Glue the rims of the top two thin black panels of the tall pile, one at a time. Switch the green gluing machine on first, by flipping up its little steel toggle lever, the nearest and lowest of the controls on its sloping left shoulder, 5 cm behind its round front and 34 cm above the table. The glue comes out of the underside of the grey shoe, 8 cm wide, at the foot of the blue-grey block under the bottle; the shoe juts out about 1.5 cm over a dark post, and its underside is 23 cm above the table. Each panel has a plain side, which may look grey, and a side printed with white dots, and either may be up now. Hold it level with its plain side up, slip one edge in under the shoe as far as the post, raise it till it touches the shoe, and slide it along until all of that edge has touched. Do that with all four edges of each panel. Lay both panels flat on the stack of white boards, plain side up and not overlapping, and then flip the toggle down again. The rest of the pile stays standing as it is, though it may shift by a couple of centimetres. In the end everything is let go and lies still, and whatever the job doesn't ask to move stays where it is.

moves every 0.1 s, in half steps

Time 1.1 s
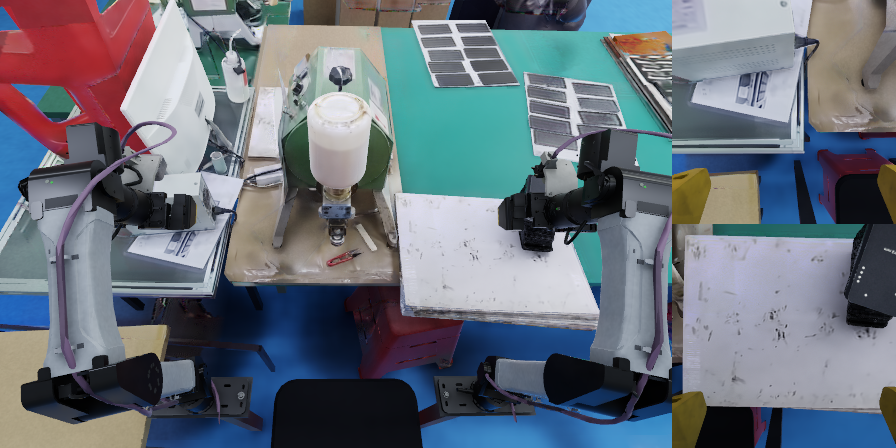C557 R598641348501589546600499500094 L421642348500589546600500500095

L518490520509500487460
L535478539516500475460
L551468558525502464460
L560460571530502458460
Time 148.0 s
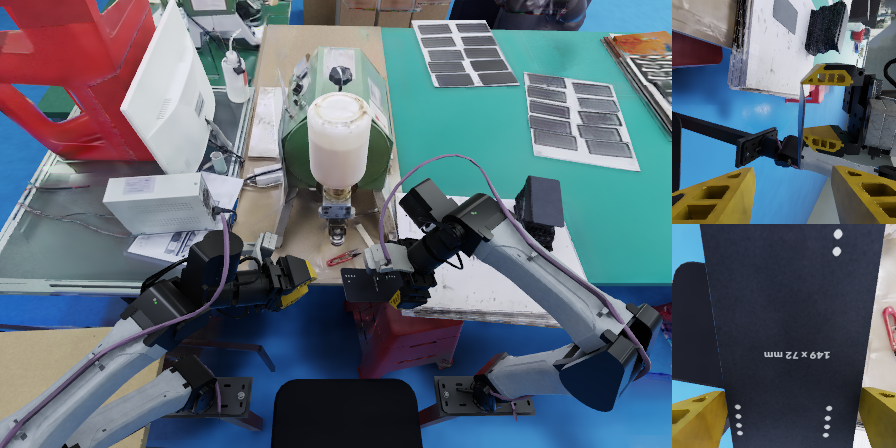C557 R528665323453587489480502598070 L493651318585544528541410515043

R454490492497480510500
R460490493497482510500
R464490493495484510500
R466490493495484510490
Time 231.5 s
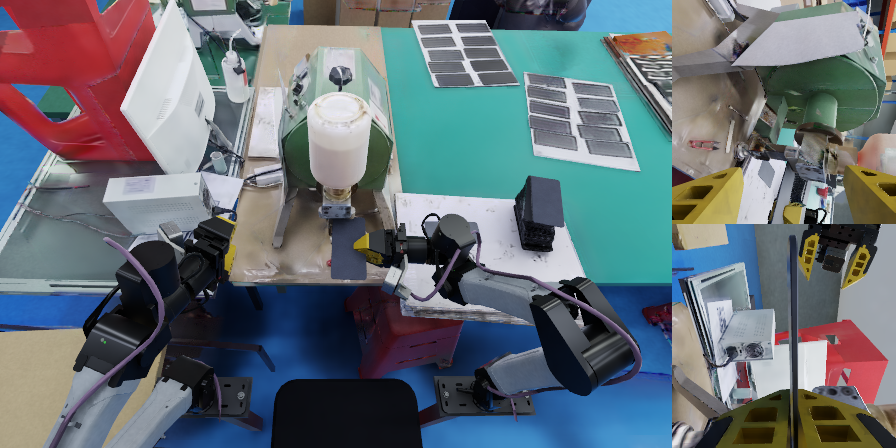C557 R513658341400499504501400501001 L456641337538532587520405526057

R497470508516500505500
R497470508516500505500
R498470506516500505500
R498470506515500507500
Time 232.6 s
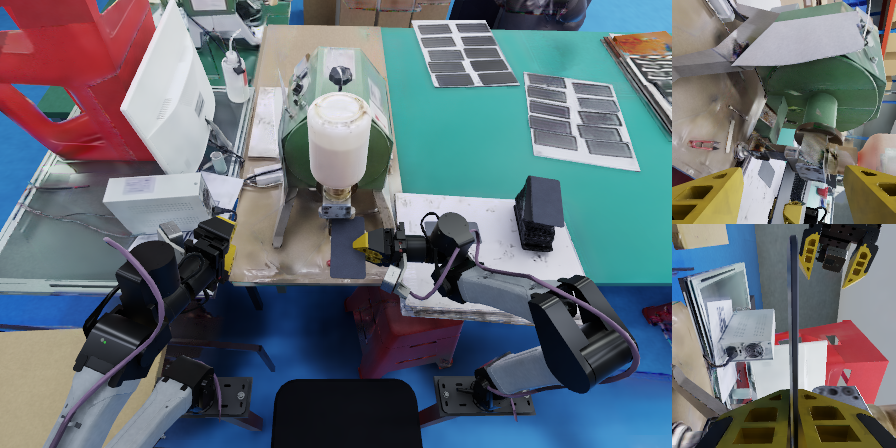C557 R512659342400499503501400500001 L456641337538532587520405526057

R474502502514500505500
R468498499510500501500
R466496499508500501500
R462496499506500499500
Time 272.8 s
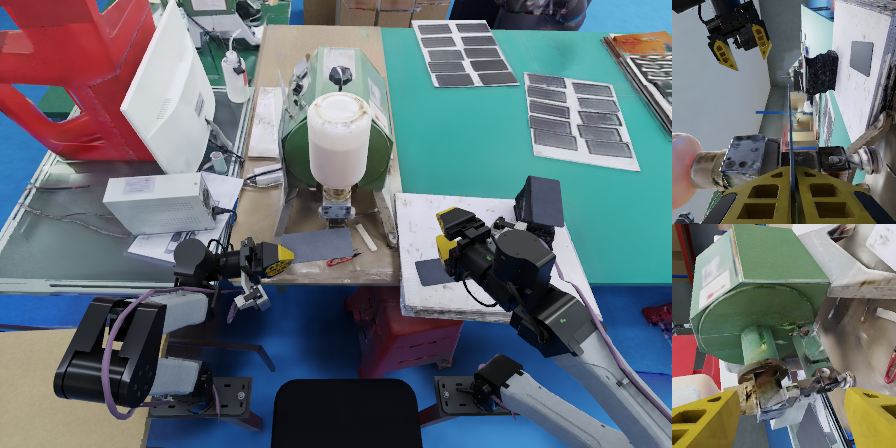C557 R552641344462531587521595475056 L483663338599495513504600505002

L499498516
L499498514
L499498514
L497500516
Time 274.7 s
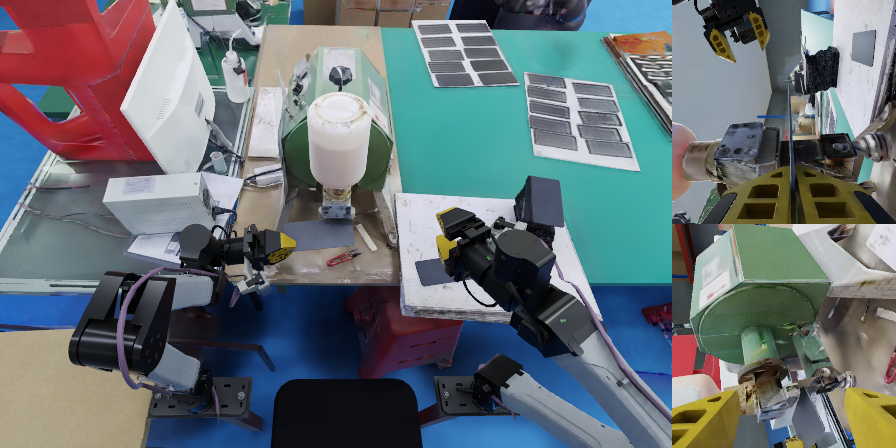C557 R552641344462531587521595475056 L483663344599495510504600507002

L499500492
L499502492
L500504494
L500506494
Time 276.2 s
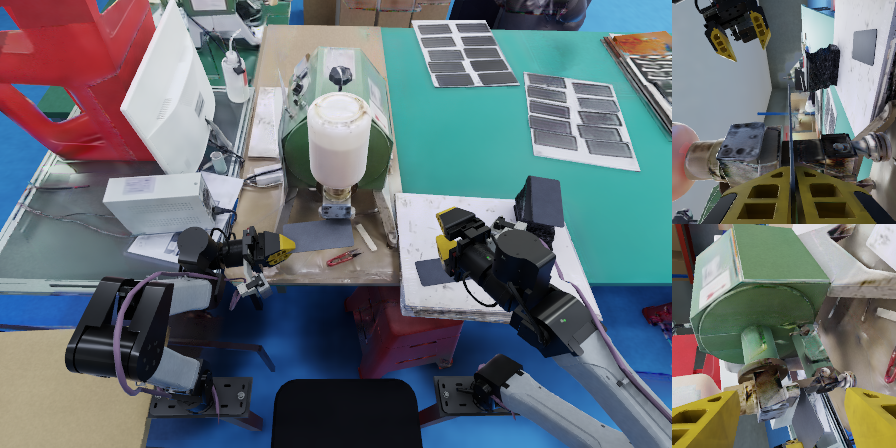C557 R552641344462531587521595475056 L483663343599495512504600507002

L496490496
L496488498
L498486500
L498486502
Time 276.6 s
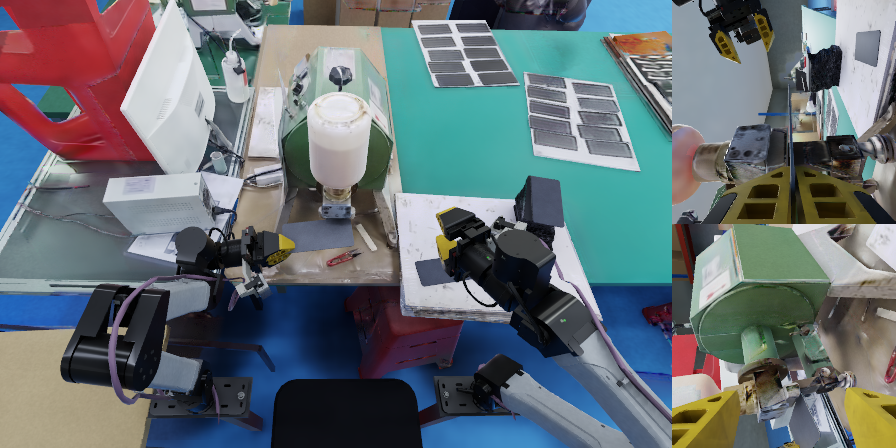C557 R552641344462531587521595475056 L483661343599495512504600507002

L498484504
L498480504
L498478506
L497474508
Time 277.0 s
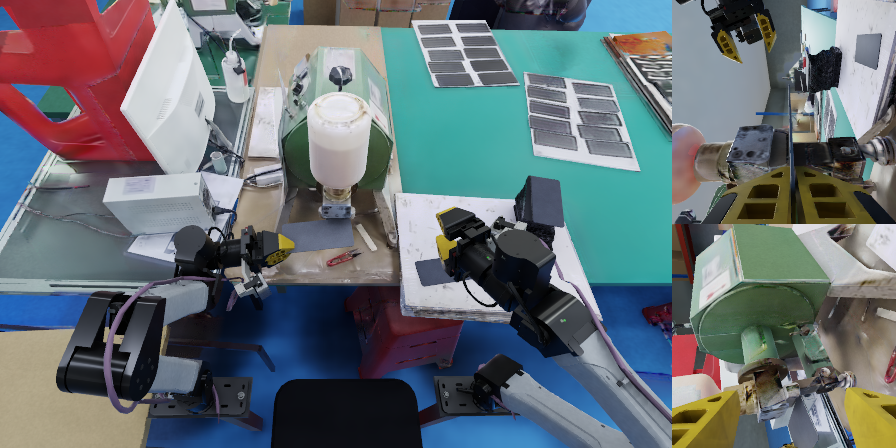C557 R552641344462531587521595475056 L483660342599496512504600504002

L497472508
L497468508
L497466508
L497466508508500499499
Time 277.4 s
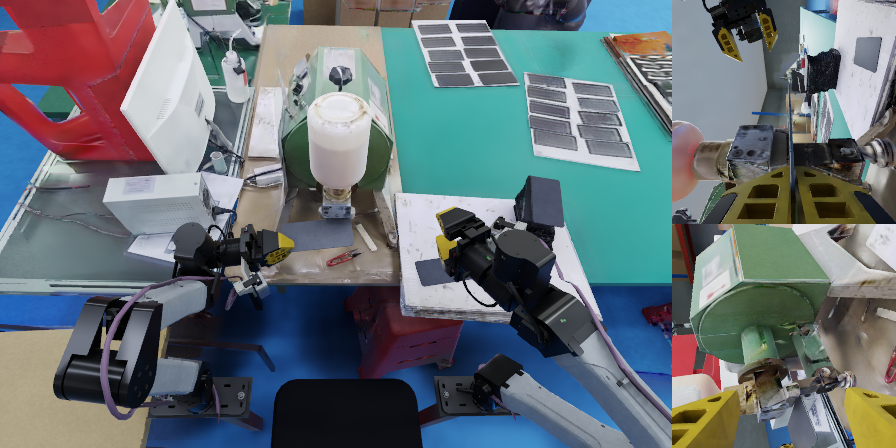C557 R552641344462531587521595475056 L483659342599497512503600501002

L497468508510500499499
L499470508510500499500
L499470508512500499500
L499470508512500499500
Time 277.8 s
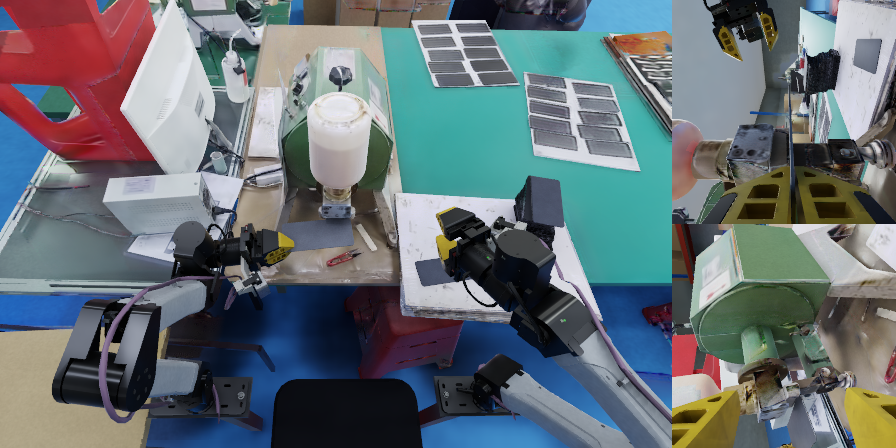C557 R552641344462531587521595475056 L483659342599497512503600499002

L497472508514500499500
L500500500500500500500
L500500500
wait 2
L502502504508498499500
L505504506514496497500
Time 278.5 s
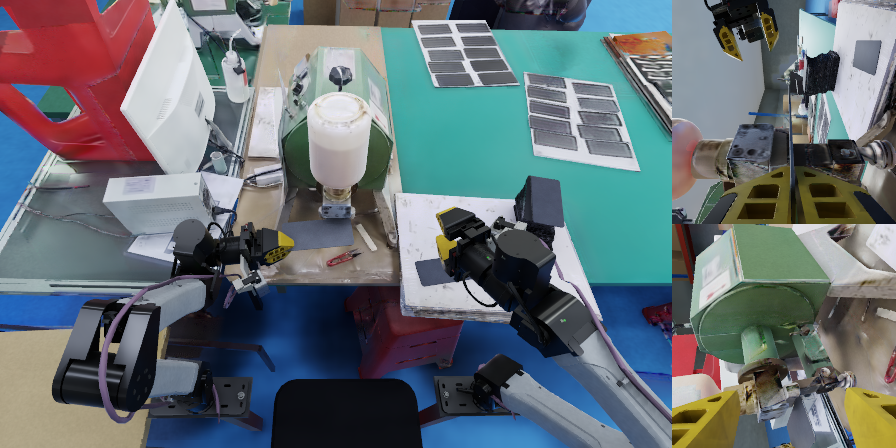C557 R552641344462531587521595475056 L483659342599497511503600499002

L515502509514496499500
L525500510514494499500
L533500511510494501500
L539498511508494501500
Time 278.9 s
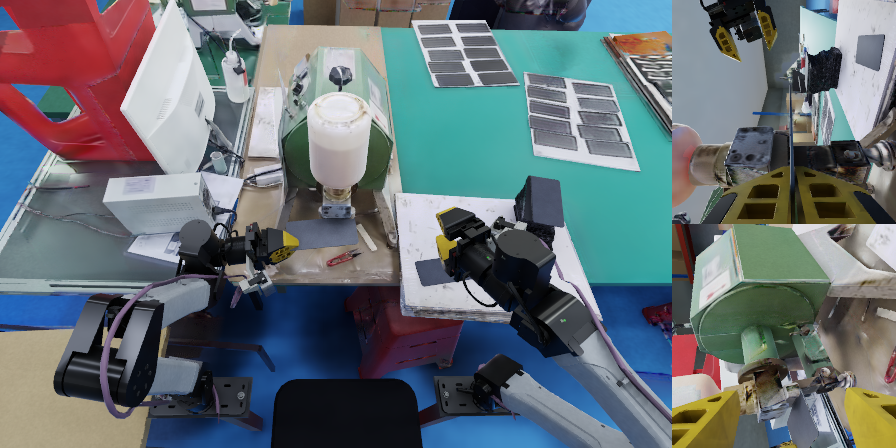C557 R552641344462531587521595475056 L486659343599497512503600502002

L539498511506496502499
L539498511506496502499
L539498509506498502499
L541498509506498502499
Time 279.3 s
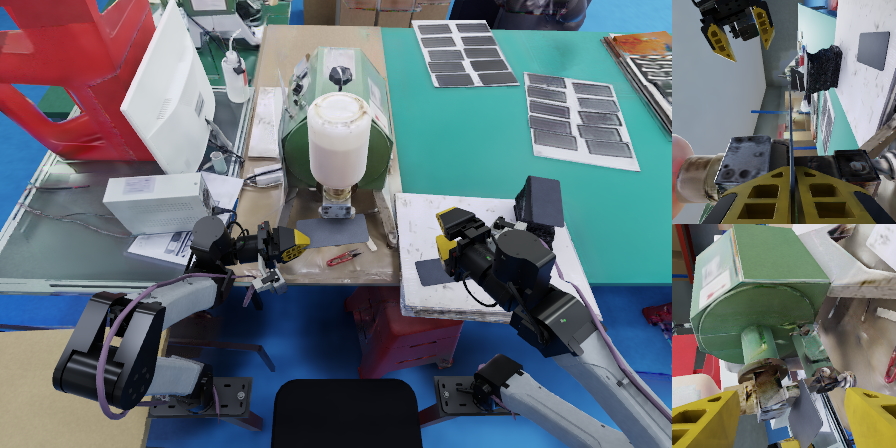C557 R552641344462531587521595475056 L491659344599498513502600503002

L541498509
L541498509
L543498510506500502500
L544498508506500502499
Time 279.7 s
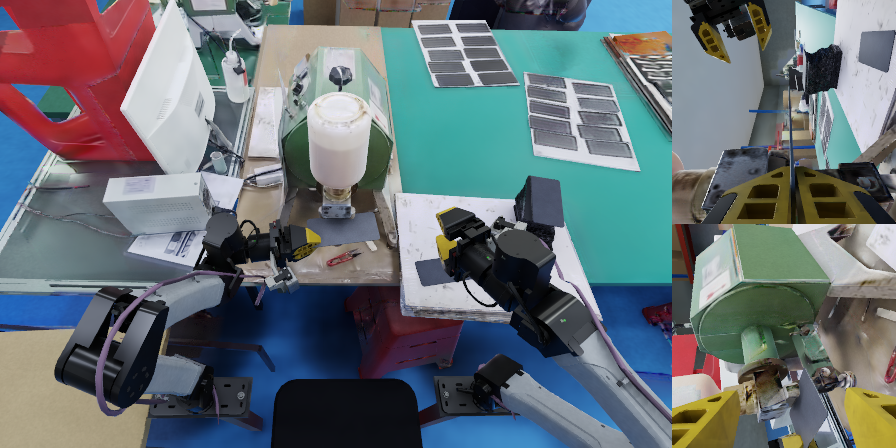C557 R552641344462531587521595475056 L497659345599499514501600502002

L544498508506500502499
L544498508506500502499
L544498508506502502499
L544500508506502502499
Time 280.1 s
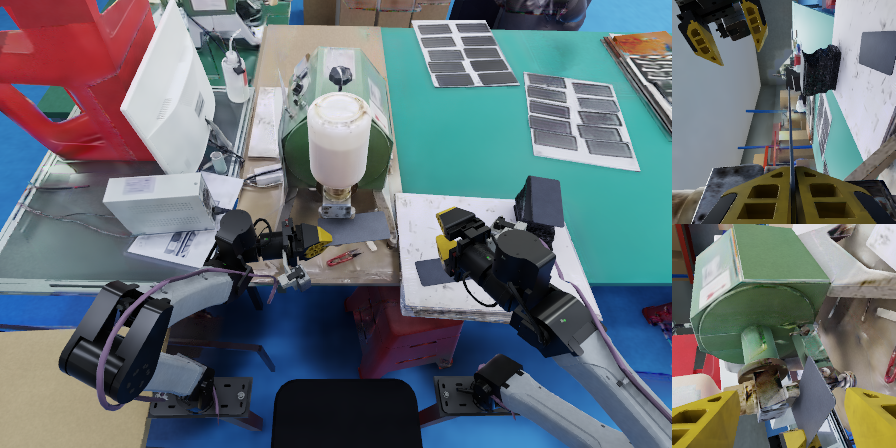C557 R552641344462531587521595475056 L503659346599501514499600502002

L544500508506502502499
L544500508506500502499
L544500508506500502499
L544500508
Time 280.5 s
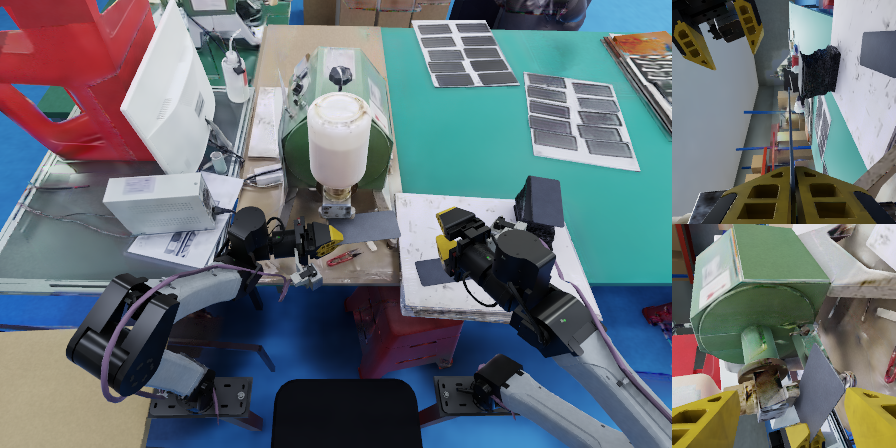C557 R552641344462531587521595475056 L509659347599502514497600502002

L534500507
L522500504
L512500503
L510500503
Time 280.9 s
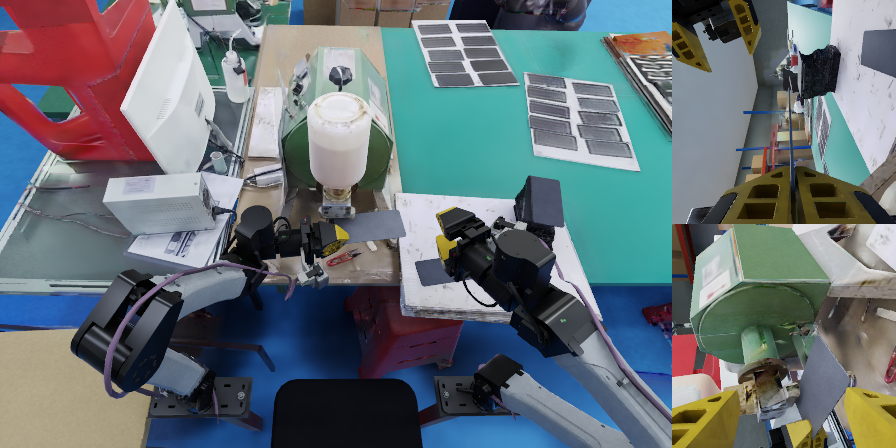C557 R552641344462531587521595475056 L511659347599503514497600503002

L510508495
L511518489
L511522465502492500499
L509526441502484500499
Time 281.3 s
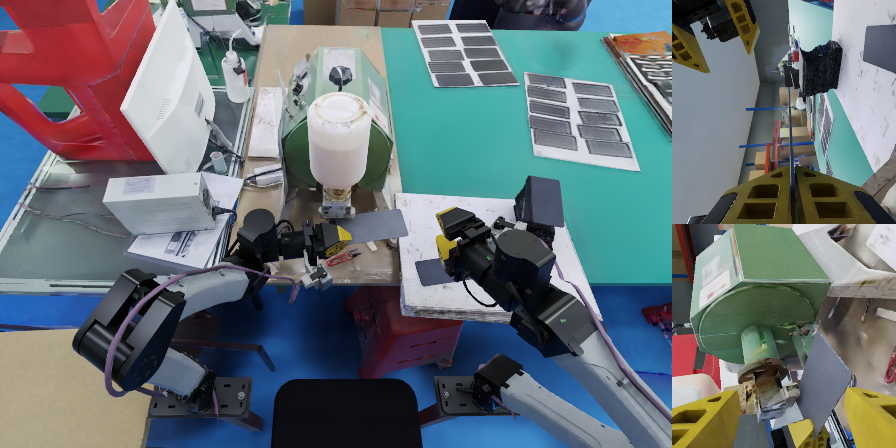C557 R552641344462531587521595475056 L513660345599502517497600505002

L502524424498478500499
L494516433496470500499
L486512453494464501499
L481518464490460503499
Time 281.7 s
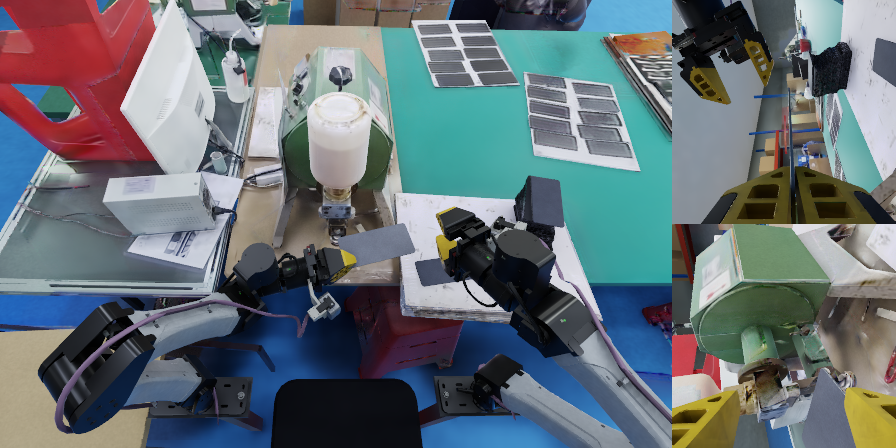C557 R552641344462531587521595475056 L514656332596497526500599510002

L476526474486458505499
L474534480481458506499
R484510477505492506500 L473540488479460508499
R466518453509484511500 L473544492479462510499
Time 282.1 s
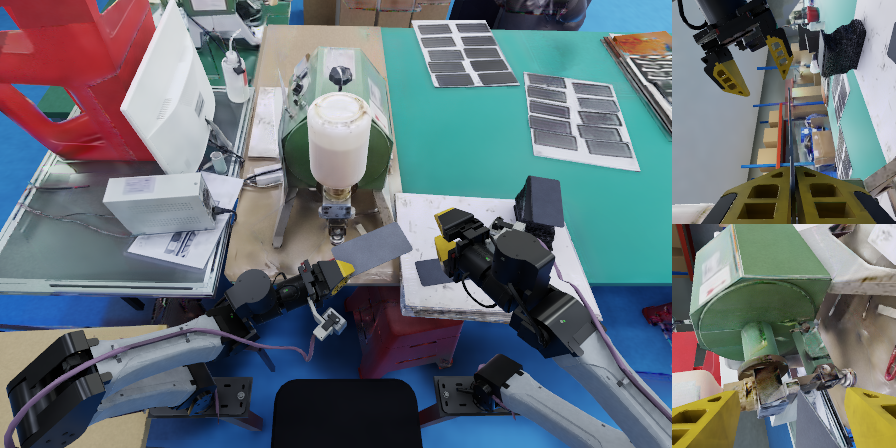C557 R550642342458530586521595477056 L512652325591494541502599510002

R462526451509482513500 L476548498481468510499
R466526449509486515500 L478552496481470512499
R466524453510488519500 L478550494483470513499
R467528459507490517500 L481548490485474511499
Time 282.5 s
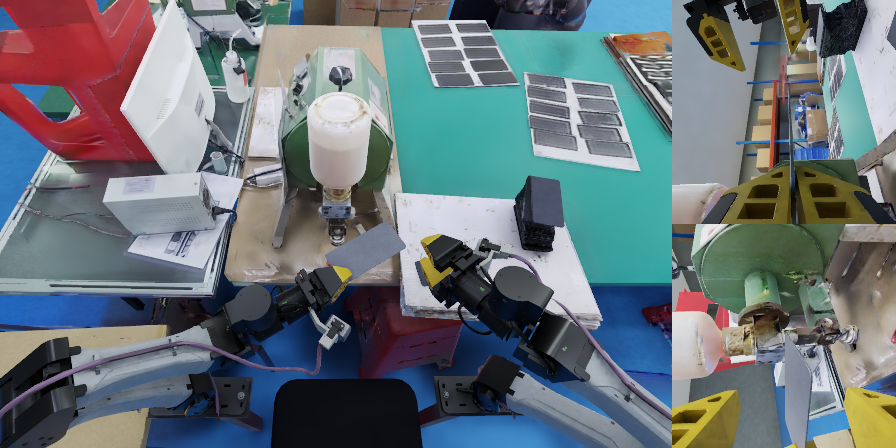C557 R543645330444522580518597486056 L510651323585495552502600507002

R467526457508490519500 L479544492485474509499
R467520457510492521500 L477544492485472509499
R469520459508492519500 L479544492487476511499
R467520459508492521500 L477538490489474509499
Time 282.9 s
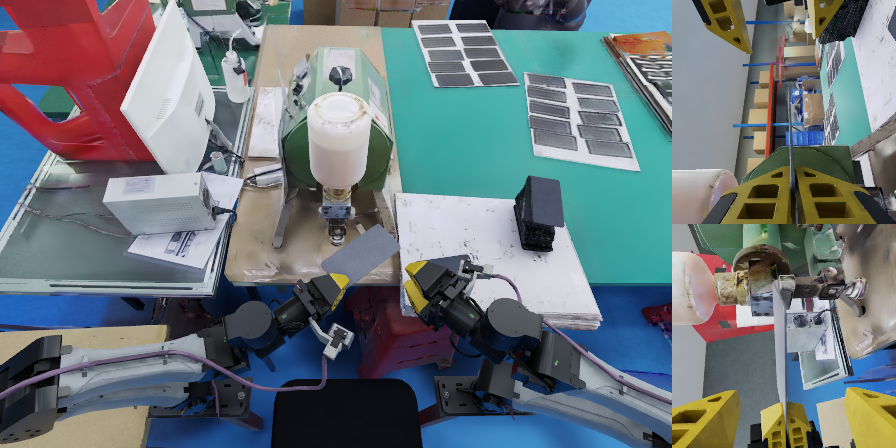C557 R535649321433514573513599493056 L509651319579496561502600505002

R467518461508494523500 L477536490489472509499
R474516470506496519500 L481534490489476507499
R474512480506498519500 L479528492491474507499
R473506490506500519500 L477520492492470505499
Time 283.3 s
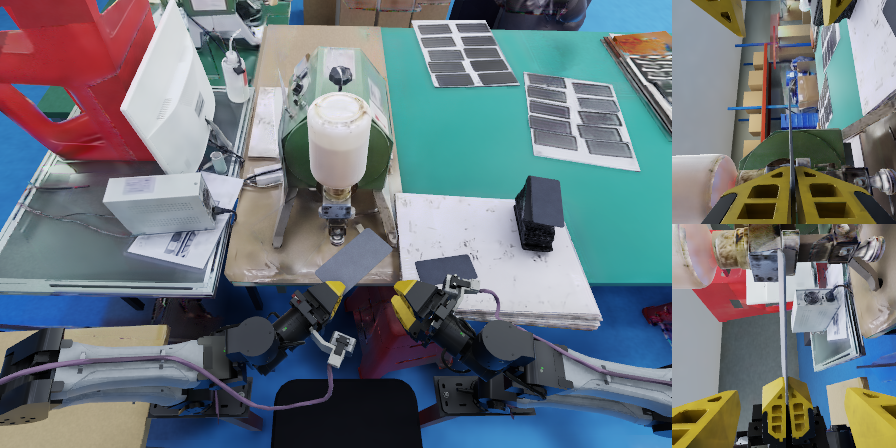C557 R529651314427505568505600498056 L507652316573499569500600502002

R476510496505500514500 L483516491494476503499
R472510504503500508500 L486512501494482503499
R477502516503502508500 L487514509496488504499
R475506516501502506500 L493518507496494504499
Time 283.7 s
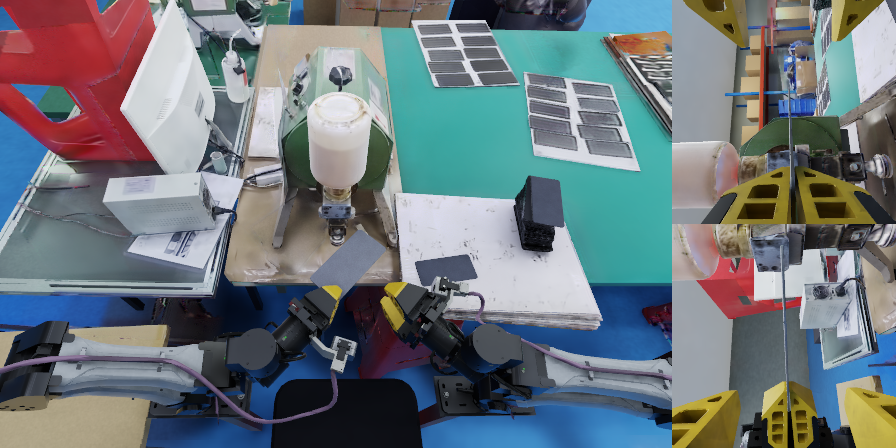C557 R525652314426501567501600500056 L505651315568499574500600502002

R480510518 L498518504496498504499
R483510515 L500518502
R487510515 L500518500
R485510513 L500514500
